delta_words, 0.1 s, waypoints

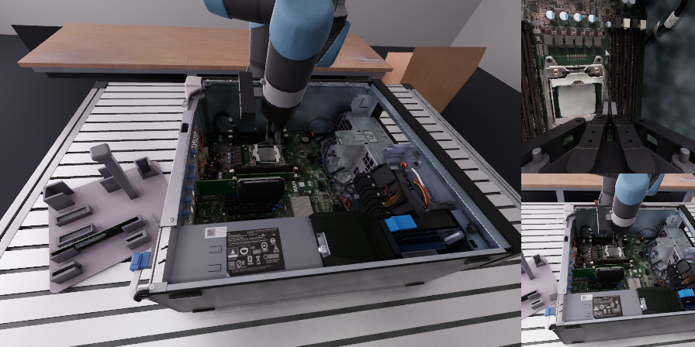R 50 352 406, -3 95 30, -10 -30 95, 1. Camera 414, 6 78 63, 100 -7 0

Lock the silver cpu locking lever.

R right 3 down 4 close 1
